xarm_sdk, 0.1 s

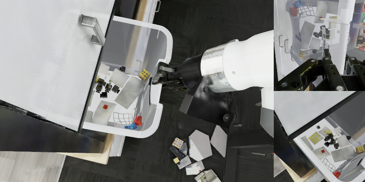R 663 23 256, 60 1 -80, 80 1 60, 23. Camera 679 207 811, 5 -26 -96, -98 -19 0
arm.set_servo_cartesian([662.8, 23.4, 255.9, 143.2, -0.1, 90.7])
arm.set_gripper_position(221)

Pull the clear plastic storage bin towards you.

arm.set_servo_cartesian([664.3, 22.4, 263.7, 142.3, 0.0, 91.0])
arm.set_gripper_position(0)
